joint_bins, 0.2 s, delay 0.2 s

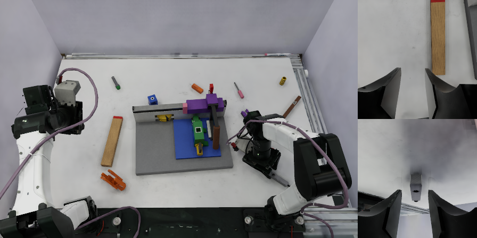R joints 13 90 46 -57 9 -39, 169 -319 31, -16 -19 -97, 79 -61 -1, 38. L joints 14 64 62 -51 15 19, 271 345 201, 64 -10 -76, -15 -99 0, 35. Camera -168 9 954, 52 0 -86, -1 -100 0

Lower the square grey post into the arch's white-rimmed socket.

127 129 126 131 128 127 108 128 128 128 128 128 128 102
